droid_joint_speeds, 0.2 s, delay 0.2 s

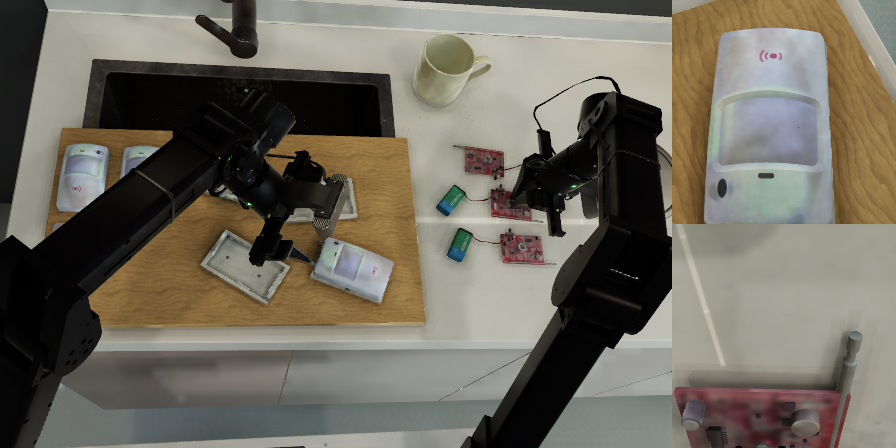R joints -25 127 111 -76 -15 71, 406 -423 21, 4 27 -96, -100 8 -2, 12. L joints -38 130 119 -64 41 70, 318 -90 86, -27 -63 -72, -92 39 0, 70. Camera -5 -6 862, 40 -14 -91, -5 -99 12

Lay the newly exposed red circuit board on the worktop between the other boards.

[0.00, 0.01, 0.02, -0.01, 0.01, 0.00, 1.00, -0.01, 0.00, 0.00, 0.01, 0.00, -0.01, 0.21]
